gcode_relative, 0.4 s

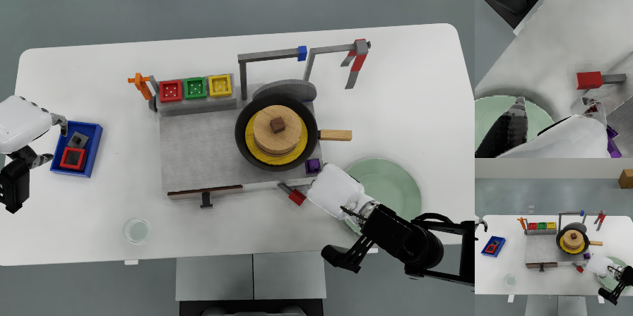R 299 -164 39, 6 -3 -100, 72 70 2, 76, tips 0 105 197, 5 193 206, -15 120 160, -37 126 155, -58 132 150. L 395 328 212, 1 -16 -99, 87 -48 9, 37, tips 5 101 200, 7 171 213, 18 115 159, 40 119 155, 62 123 151. Camera 146 -8 861, 30 2 -95, -5 -100 -4

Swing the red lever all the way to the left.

T1 G91 G1 X-17.0 Y13.2 Z-3.9 A1.4 B-0.5 C1.5 S81.3
T2 G91 G1 X0.0 Y0.0 Z0.0 A0.0 B0.0 C0.0 S42.8
